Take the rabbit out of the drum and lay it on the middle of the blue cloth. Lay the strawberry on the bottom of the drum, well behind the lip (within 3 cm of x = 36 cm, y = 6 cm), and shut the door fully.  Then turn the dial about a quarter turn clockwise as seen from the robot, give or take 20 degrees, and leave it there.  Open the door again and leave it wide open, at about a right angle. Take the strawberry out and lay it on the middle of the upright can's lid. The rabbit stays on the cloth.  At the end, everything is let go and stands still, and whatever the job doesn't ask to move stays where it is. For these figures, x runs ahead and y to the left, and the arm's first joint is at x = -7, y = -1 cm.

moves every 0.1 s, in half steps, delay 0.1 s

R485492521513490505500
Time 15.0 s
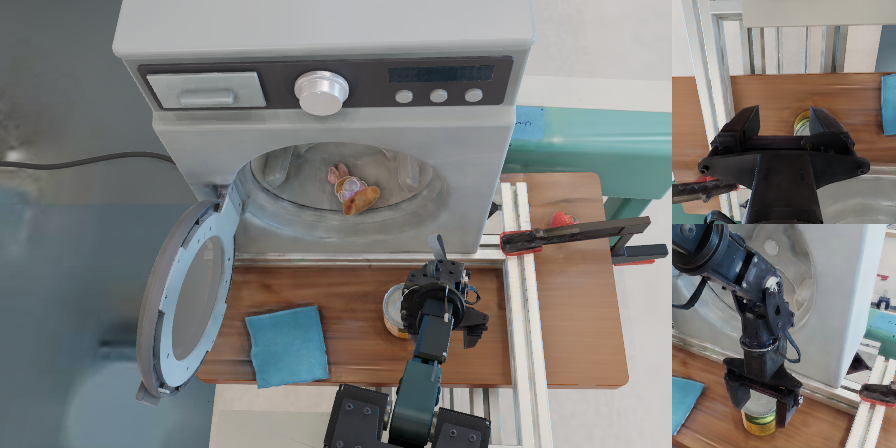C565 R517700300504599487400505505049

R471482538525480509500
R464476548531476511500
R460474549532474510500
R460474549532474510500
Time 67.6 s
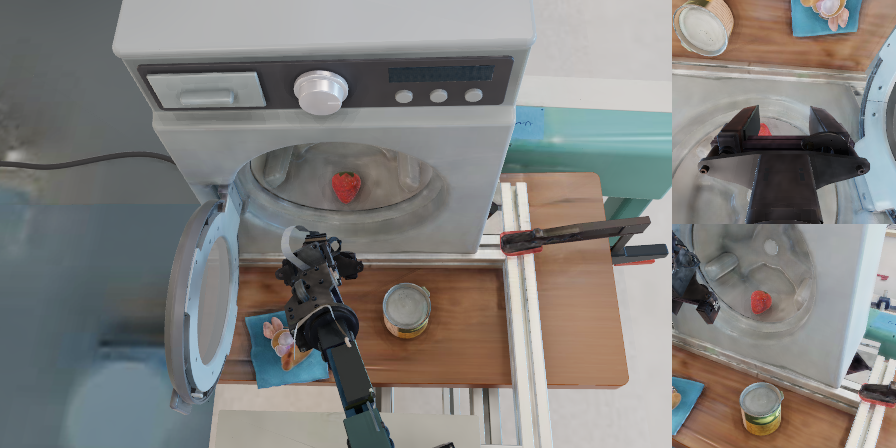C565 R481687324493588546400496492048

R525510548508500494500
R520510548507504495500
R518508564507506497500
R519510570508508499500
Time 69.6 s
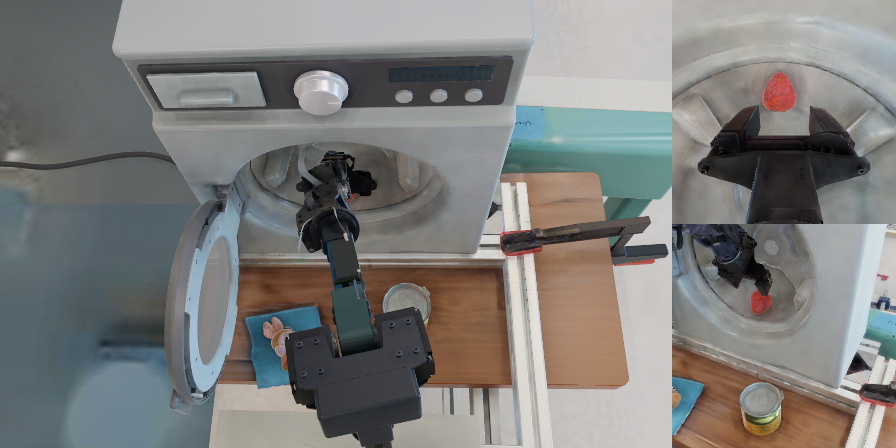C565 R486691352501583555400500502048

R504498500
hold
hold
hold
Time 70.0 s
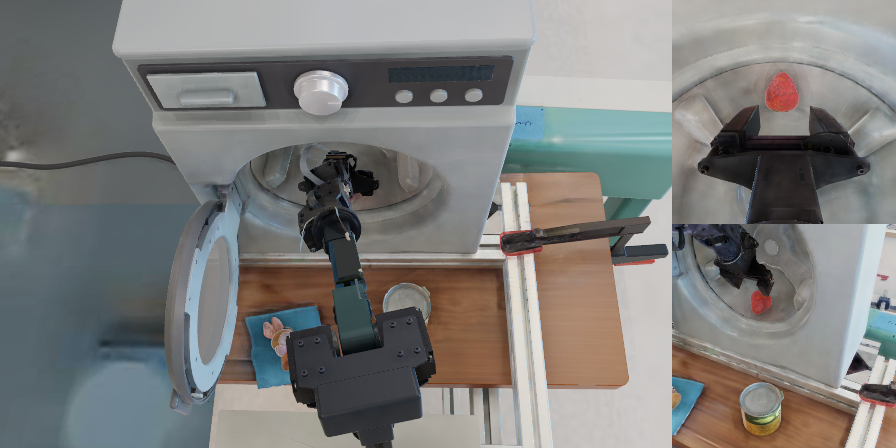C565 R486691352501583555400500503048

hold
R499514509
R501528517
R501528513
R502526510
R499522513
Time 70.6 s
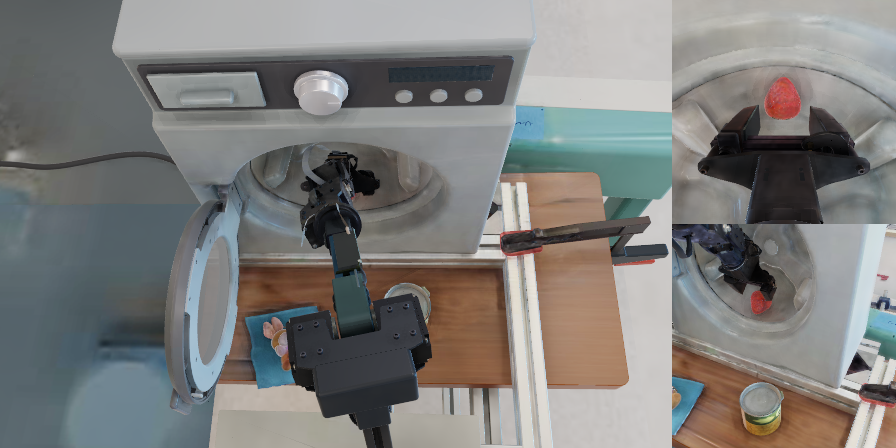C565 R487695354502584555400500502048

R498522512
R500516506
R500512506
R501514508
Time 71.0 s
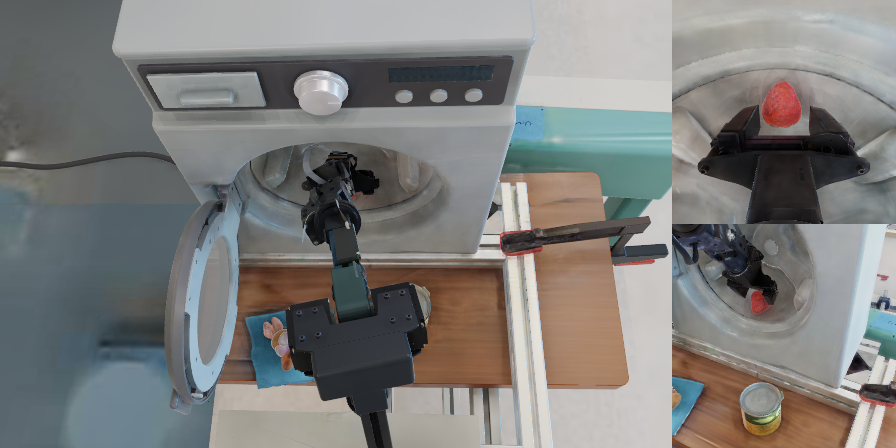C565 R486698356502584555400500502048

R499516509
R500516506
R500514506
R500508504500498500474
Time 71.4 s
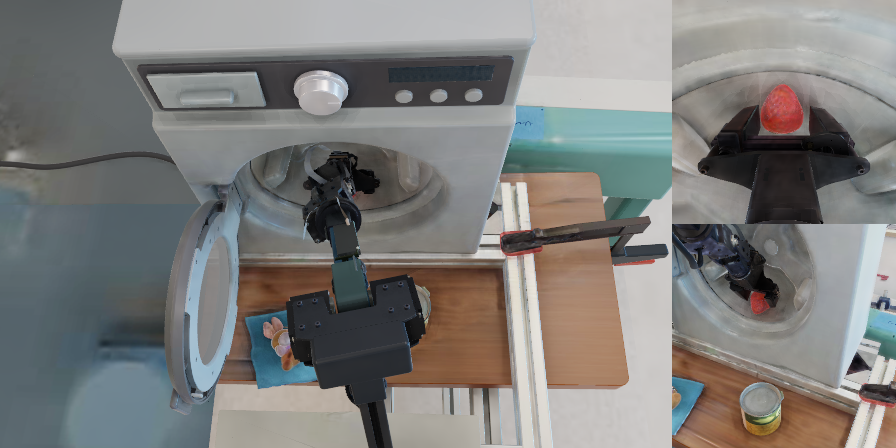C565 R487701358502584555400500502048

R499504503500498500474
R498502501501500502484
R500502500501500502485
R500502500500500500486
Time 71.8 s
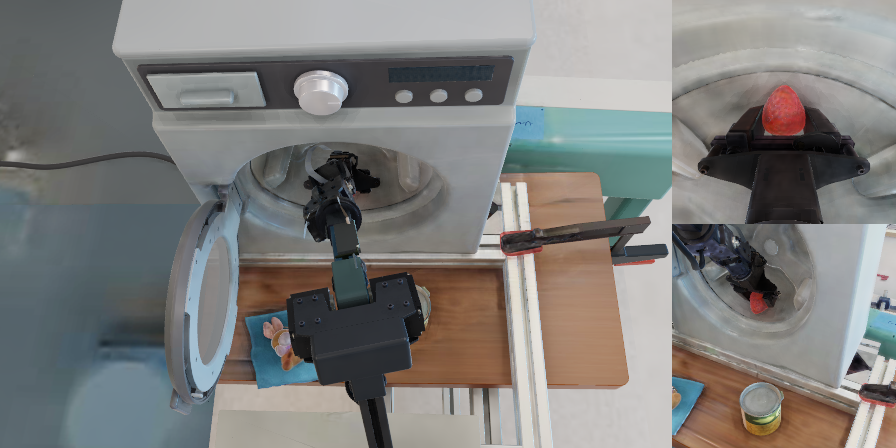C565 R487701358501583555400500502037

R500502500500498500486
hold
hold
hold
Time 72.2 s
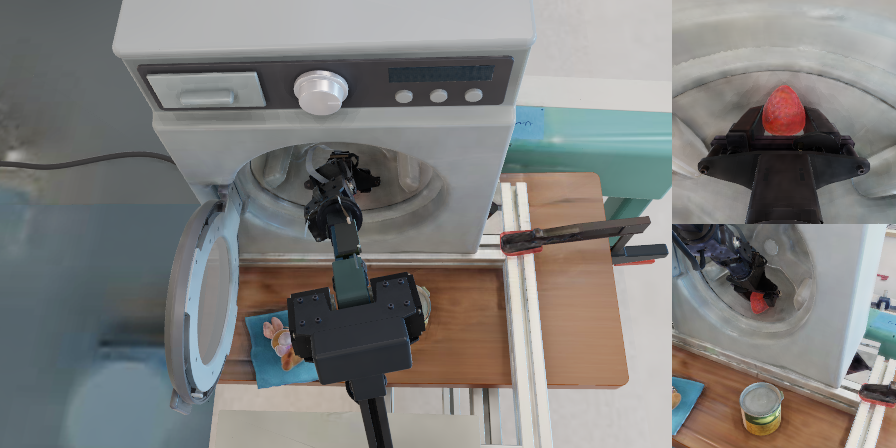C565 R487701358501583555400501501037

hold
R501478478503500501490
R506456456504496500490
R513462438500494500490
R520478433497494499490
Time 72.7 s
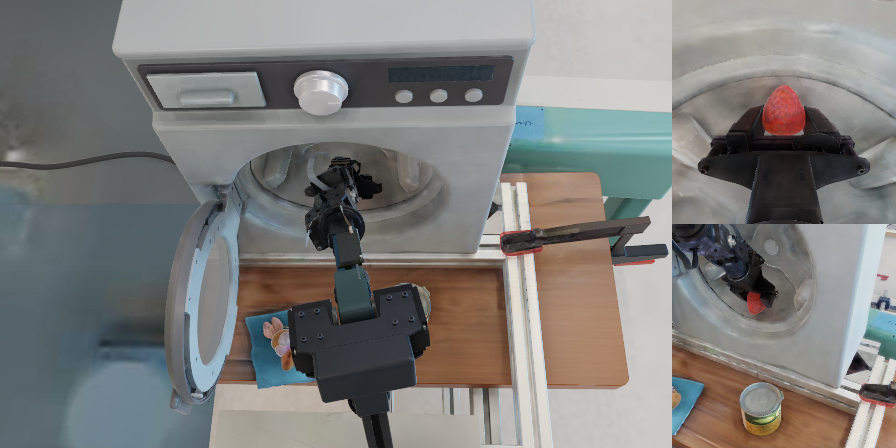C565 R487697352499583556400500498037

R525494431493496499490
R526500433495496498490
R529500434
R527504435497500499490
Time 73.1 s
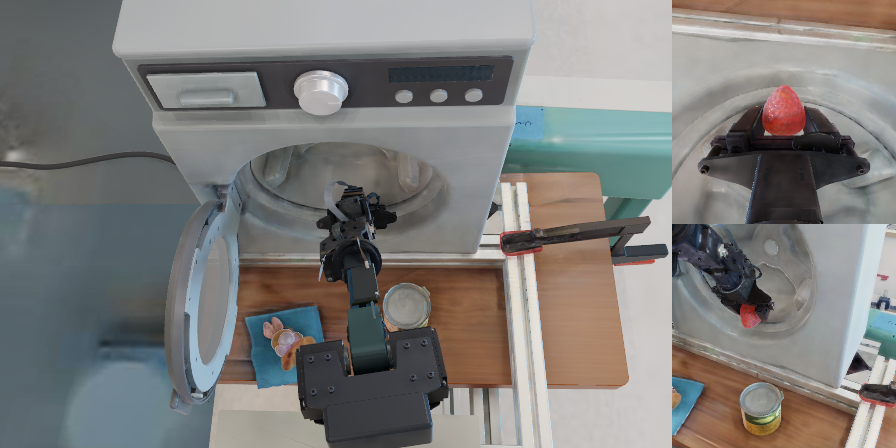C565 R492697340499585553400502495037

R531514439500506500490
R537522443507510501490
R537528443505510502490
R538534445503514501490
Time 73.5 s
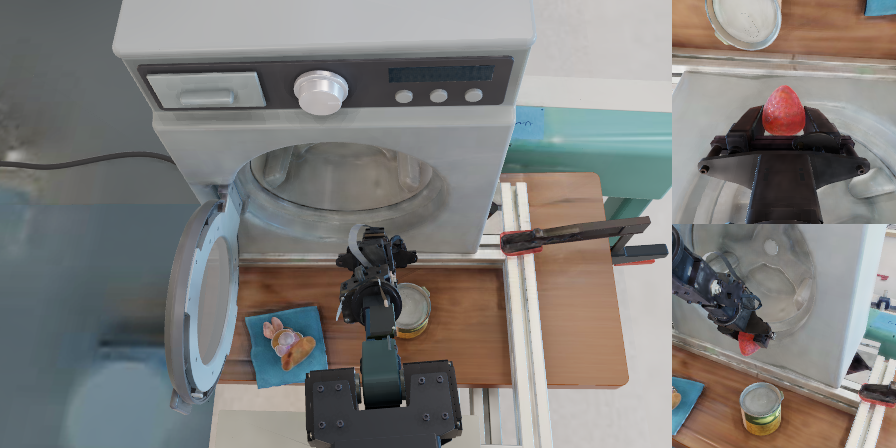C565 R498701329500584555400501499037

R534534453503514501490
R532536456500514500490
R522530465498510501490
R515530474494506500490
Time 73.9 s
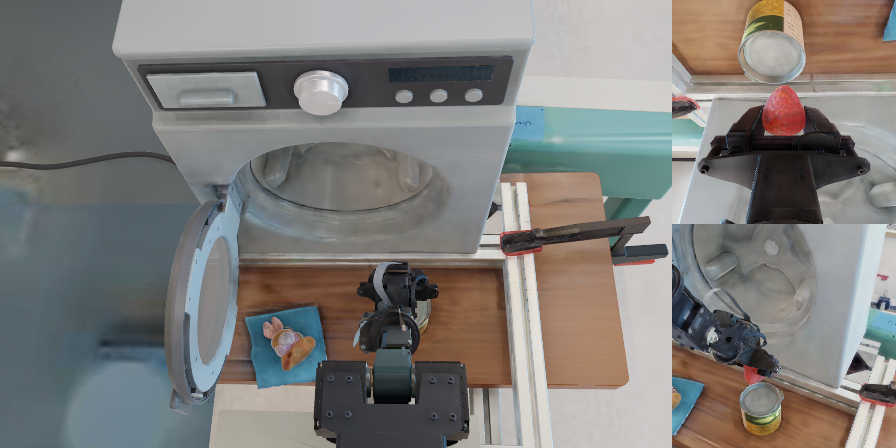C565 R504706321505581558400501507037

R509528485494504500490
R506526489494504500490
R503522488494502500490
R502514490
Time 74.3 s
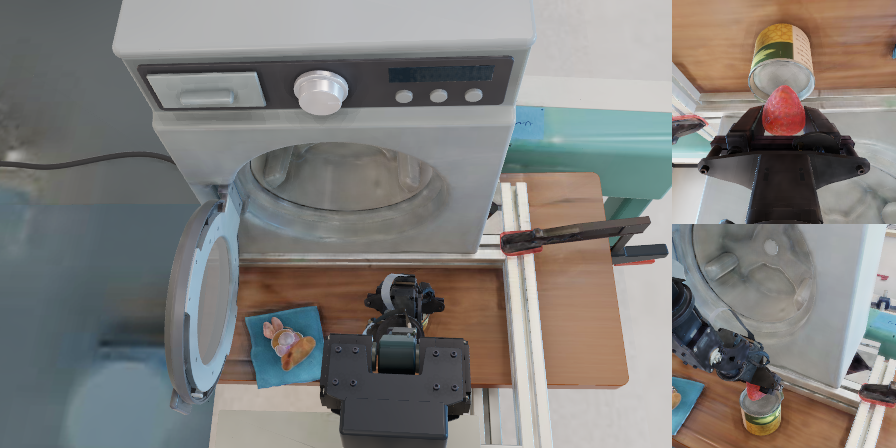C565 R506711319506583555401501510037

R502512495496502500490
R499514498496500500490
R500516500494500500490
R499516503
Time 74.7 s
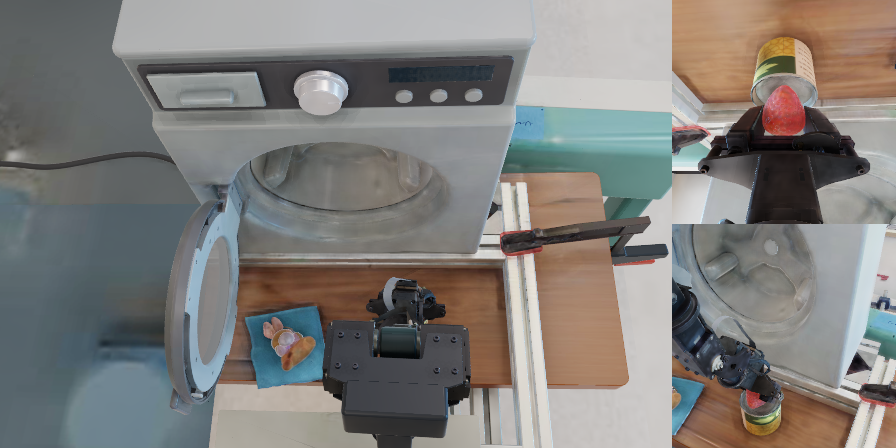C565 R506714318507585552401501511037

R499512503
R499506503
R498504501
hold
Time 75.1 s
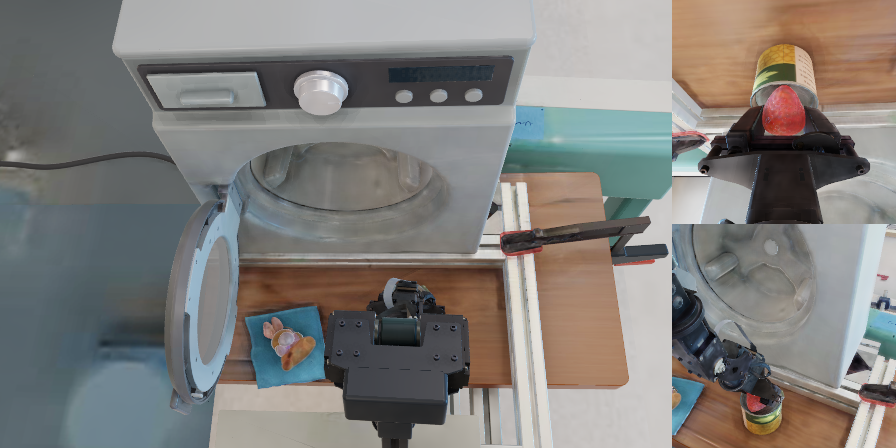C565 R506715318507586551401501511037

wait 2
R497504499
R498502501498498501514
R497502499498498501513
R499502498498500501510
hold
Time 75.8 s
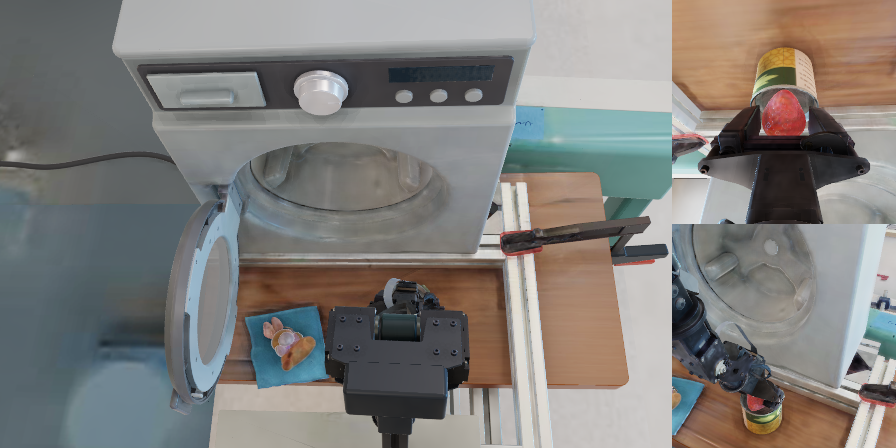C565 R506716318506586551401501511048

R501496502
R501496502
hold
R498468486506500500500
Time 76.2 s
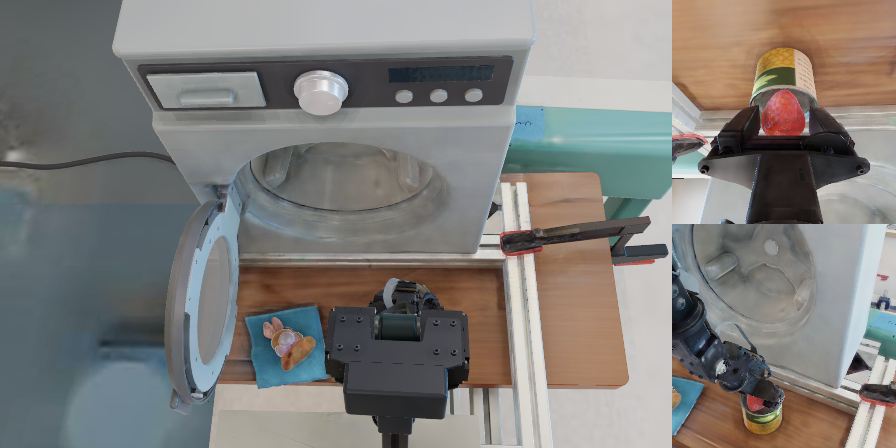C565 R506716318506586551401501511048

R497438471513500499500
R495420457504498498500
R494422444490496498500
R493422453487496499500
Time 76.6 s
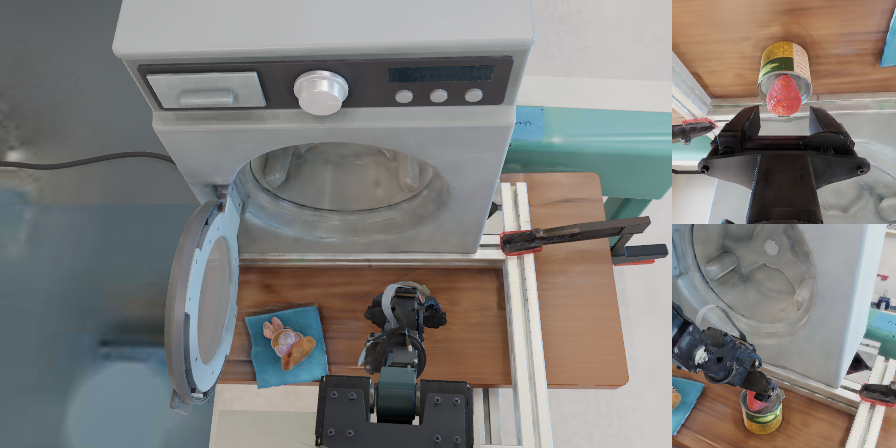C565 R506705312506586551401501511048

R495424457485496500500
R496452480493498499500
R497480497
R499496503
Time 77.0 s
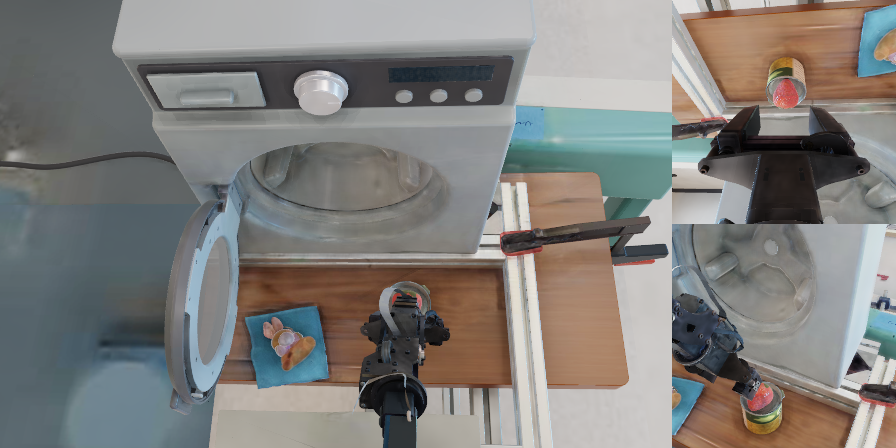C565 R505695304506591542401502511048

hold
hold
hold
hold
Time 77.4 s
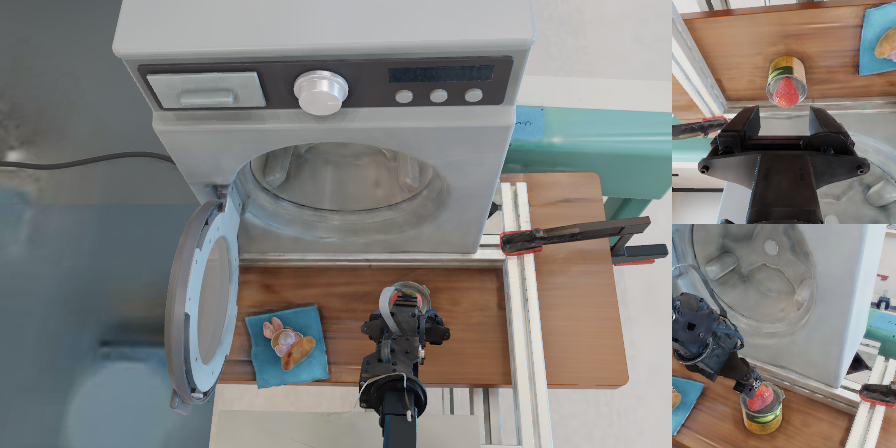C565 R505695304506591542401502511048

hold
hold
hold
hold
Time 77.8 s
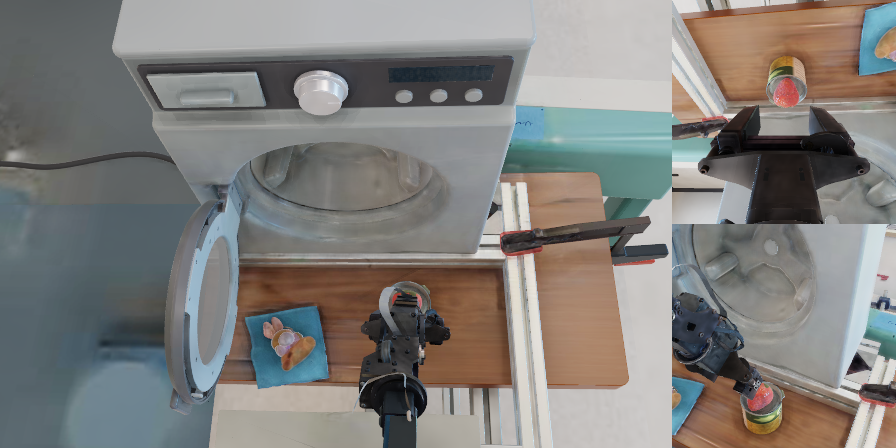C565 R505695304506591542401502511048

hold
hold
hold
hold
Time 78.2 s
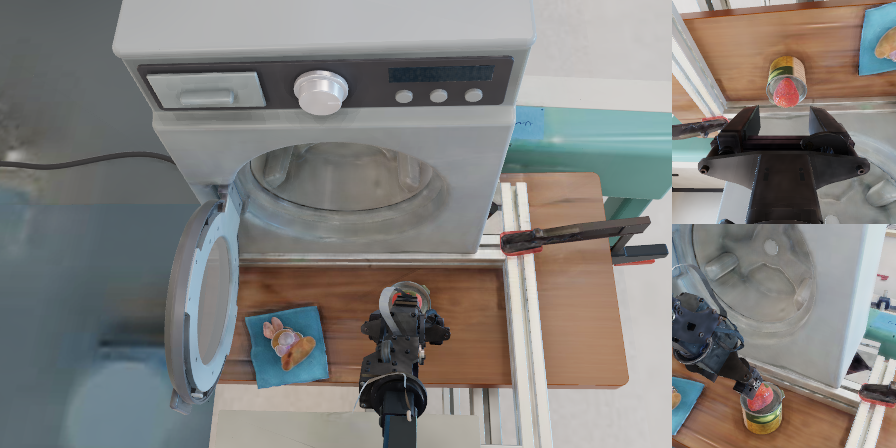C565 R505695304506591542401502511048

done
